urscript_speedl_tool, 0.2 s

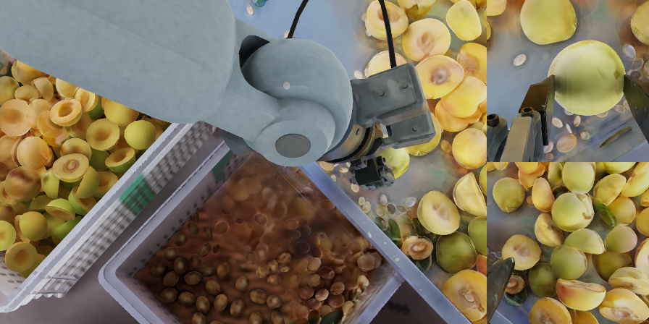R 329 608 77, 11 82 56, 98 -1 -19, 101. L 174 696 191, 46 88 9, 19 0 -98, 49. Camera 767, 0 97 25, 100 0 0

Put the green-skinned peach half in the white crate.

speedl(in_tool([0.000, 0.000, 0.000, 0.00, 0.00, 0.00]), a=5) # right
rq_move(0) # right
speedl(in_tool([-0.065, -0.054, -0.136, 0.00, 0.00, 0.00]), a=5) # left
rq_move(141) # left
